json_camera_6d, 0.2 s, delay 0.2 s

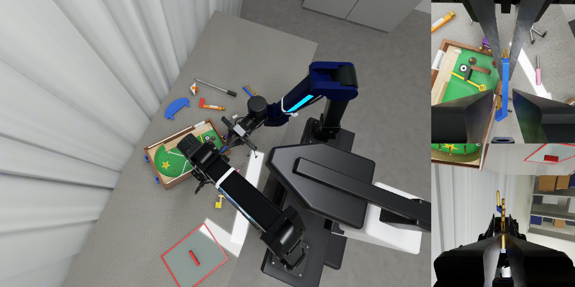R 33 17 760, -70 70 -13, 71 69 -13, 6. L 11 39 767, 23 -6 97, 72 68 -13, 22. Camera 962, 0 -28 -96
{"right": {"position": [0.033, 0.017, 0.760], "rotation": [-0.003, 0.184, 0.983, 0.715, 0.688, -0.126], "gripper": 0.006}, "left": {"position": [0.011, 0.039, 0.767], "rotation": [0.652, -0.730, -0.205, 0.721, 0.680, -0.129], "gripper": 0.022}}

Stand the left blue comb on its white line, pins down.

{"right": {"position": [0.033, 0.017, 0.760], "rotation": [-0.003, 0.184, 0.983, 0.714, 0.688, -0.127], "gripper": 0.000}, "left": {"position": [0.011, 0.039, 0.767], "rotation": [0.651, -0.731, -0.205, 0.722, 0.680, -0.130], "gripper": 0.000}}
